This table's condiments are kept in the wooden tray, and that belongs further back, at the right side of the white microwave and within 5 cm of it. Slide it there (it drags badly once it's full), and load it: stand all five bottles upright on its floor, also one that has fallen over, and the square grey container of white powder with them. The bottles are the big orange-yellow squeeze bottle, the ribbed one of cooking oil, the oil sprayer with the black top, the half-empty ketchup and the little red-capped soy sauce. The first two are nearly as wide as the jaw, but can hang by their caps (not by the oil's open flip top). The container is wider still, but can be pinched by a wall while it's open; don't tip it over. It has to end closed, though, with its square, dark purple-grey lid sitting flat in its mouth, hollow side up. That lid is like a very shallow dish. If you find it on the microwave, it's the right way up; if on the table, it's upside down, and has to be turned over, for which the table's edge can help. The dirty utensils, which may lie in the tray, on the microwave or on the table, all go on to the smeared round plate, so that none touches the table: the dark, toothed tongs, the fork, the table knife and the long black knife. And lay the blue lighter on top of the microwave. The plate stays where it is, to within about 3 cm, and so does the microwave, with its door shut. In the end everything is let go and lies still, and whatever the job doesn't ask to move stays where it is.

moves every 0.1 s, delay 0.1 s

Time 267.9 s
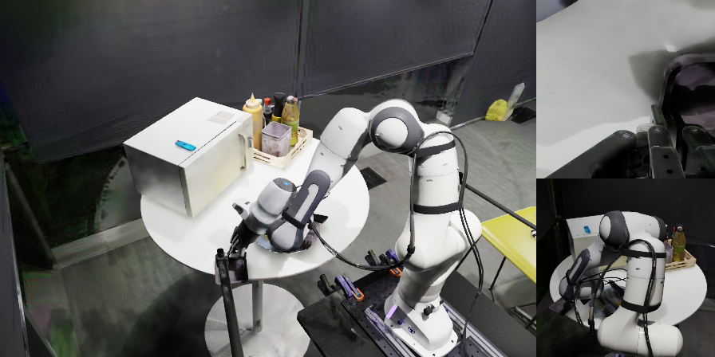C539 R469758459450586494513500401008e578626455

R501500497
R501500497
hold
hold
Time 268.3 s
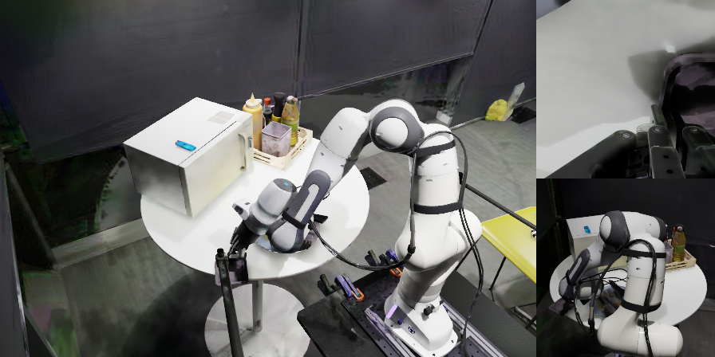C539 R469758458450586493513500401008e578626456

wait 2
R501494500
R501487500
R501475503500501499493
R503464507501502499493
R510455527502507499493
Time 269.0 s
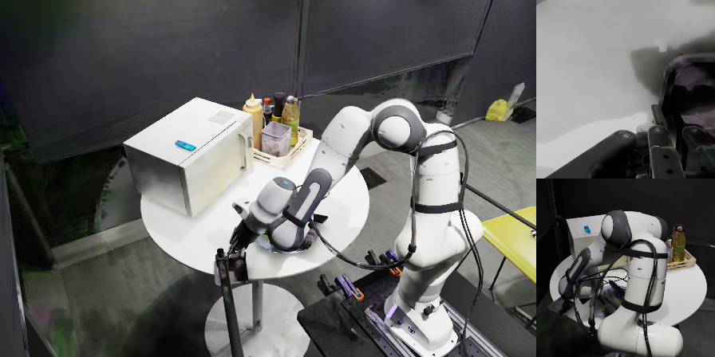C539 R469756457450586491514498401008e581625456

R518452545502512499493
R524460553502515498493
R527470553502516498493
R526477547502516498493
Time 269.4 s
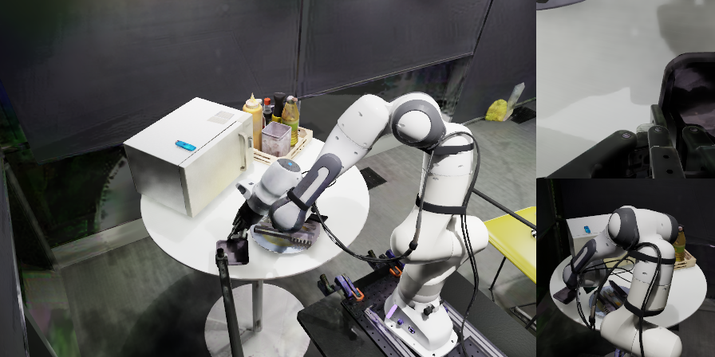C539 R472744469449586496505499400008e590620453

R519483532501512499493
R518484531501513499493
R518484534501514499493
R520483540501516499493
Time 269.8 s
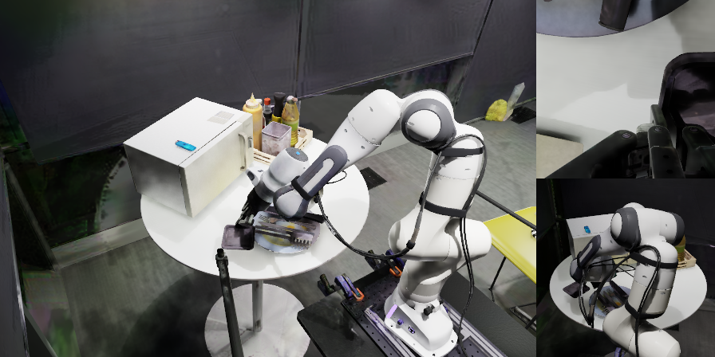C539 R477740480449586502493499400008e595618450

R516484534501514499493
R517484535501515499493
R517483536501516499493
R519482541501518499493
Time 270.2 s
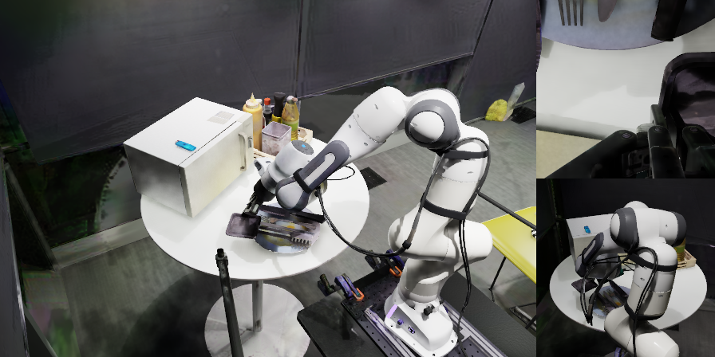C539 R482737491450586509481499402007e597616448

R516483535501515499493
R517483537501516499493
R517481540501518500493
R518480544501519500493
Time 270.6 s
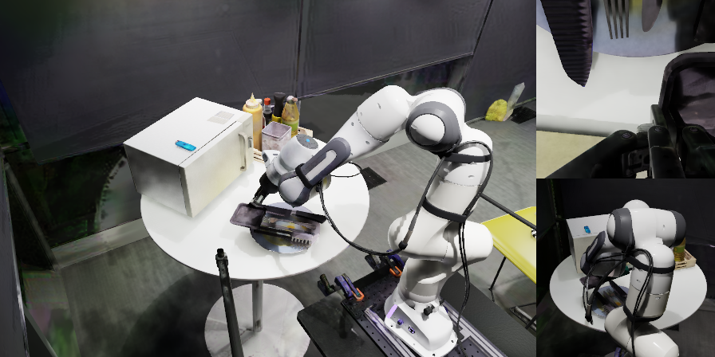C539 R488735501453587516467499406007e598615445

R519479545501521500493
R518479545501521500493
R515480539501520500493
R516480539501521500493
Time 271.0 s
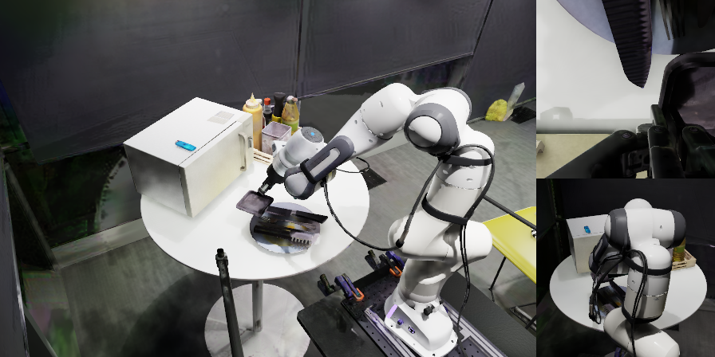C539 R495733514457587524449499414007e598615443

R516480540501522500493
R514481536501519500493
R514481538501521500493
R515481539501522501493
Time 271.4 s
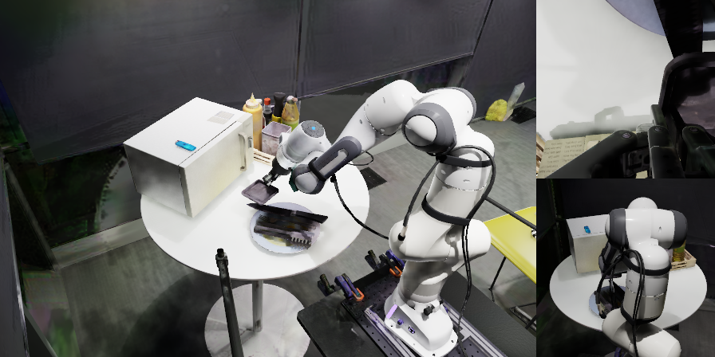C539 R502731525463587532433500425007e599615443

R512482534501519501493
R512483536501520501493
R513483538501522501493
R509485532501519501493
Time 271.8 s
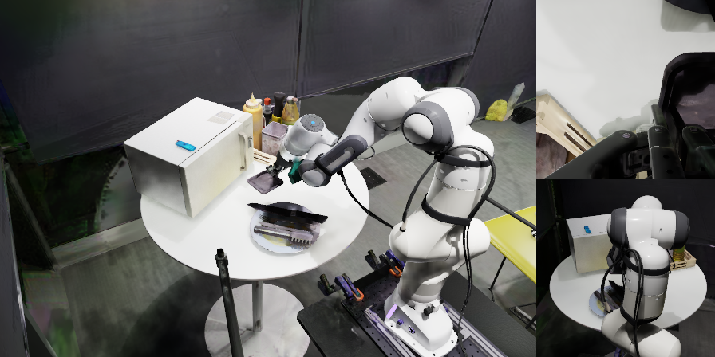C539 R508728535471587539420500440007e600615444

R509486536501520501493
R509487539500522501493
R505489534500518501493
R504490538500519501493
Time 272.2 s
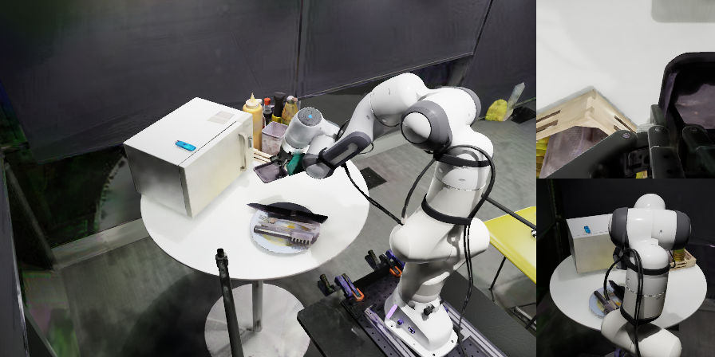C539 R515725544480587545409501458007e600615445

R505491541500521501493
R502493535500517501493
R501492539501518502493
R502492543500520502493
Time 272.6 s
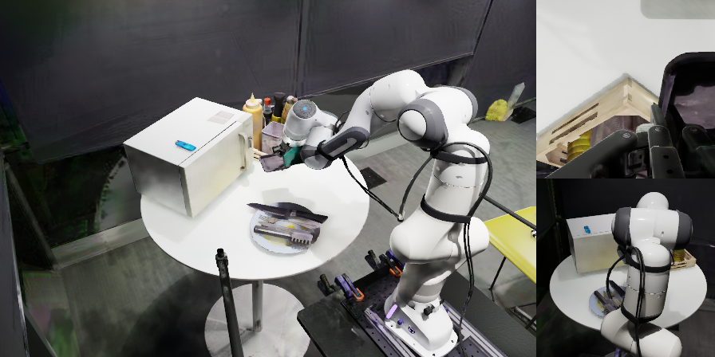C539 R519723554489587548403501476007e600616449

R500493538500518501493
R499492542501518501493e484513523
R498492545501520501493e481516525
R496493541501518501493
